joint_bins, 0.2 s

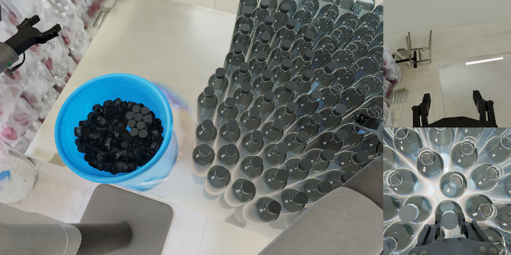R joints 116 61 -134 -30 80 56 40, 504 -702 230, 48 -13 -87, -26 -97 0, 27. L joints -12 11 -2 -117 -13 52 -4, 574 222 231, 97 -15 -21, -15 -99 0, 72. Camera 169 -362 799, 34 12 -93, 29 -96 -1

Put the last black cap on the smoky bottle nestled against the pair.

128 130 129 125 129 128 125 50 128 128 128 128 128 128 128 255
